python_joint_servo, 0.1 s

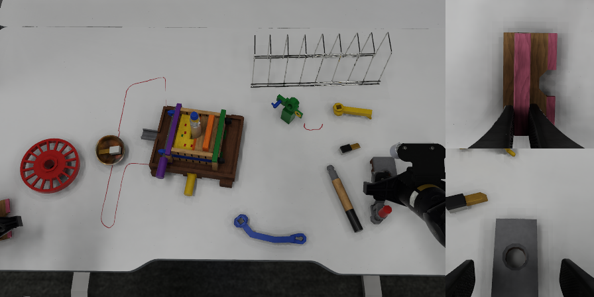R joints -15 87 -22 -41 -9 30, 299 -341 60, 60 0 -80, 1 -100 1, 69. L joints 45 90 -24 -33 17 59, 182 452 24, 25 7 -96, 28 -96 1, 11. Camera -7 -10 853, 42 1 -91, 2 -100 -1
right.servo_j([-0.270, 1.515, -0.378, -0.717, -0.157, 0.522])
right.gripper.move(0.069)
left.servo_j([0.781, 1.575, -0.420, -0.579, 0.297, 1.036])
left.gripper.move(0.011)

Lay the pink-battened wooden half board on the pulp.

right.gripper.move(0.070)
left.servo_j([0.781, 1.566, -0.424, -0.560, 0.310, 1.017])
left.gripper.move(0.000)
